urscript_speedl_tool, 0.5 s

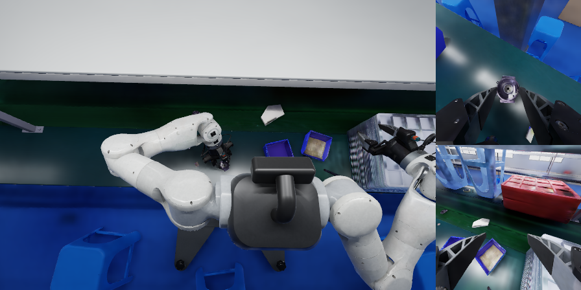R 556 737 253, -26 57 78, 94 -3 33, 80. L 35 1000 184, 27 87 -42, -84 0 -54, 42. Camera 1030, 1 96 26, 100 -1 0

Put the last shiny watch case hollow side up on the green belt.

speedl(in_tool([0.000, 0.000, 0.000, 0.00, 0.00, 0.00]), a=5) # right
rq_move(0) # right
speedl(in_tool([0.024, -0.001, -0.042, 0.00, 0.00, 0.00]), a=5) # left
rq_move(147) # left
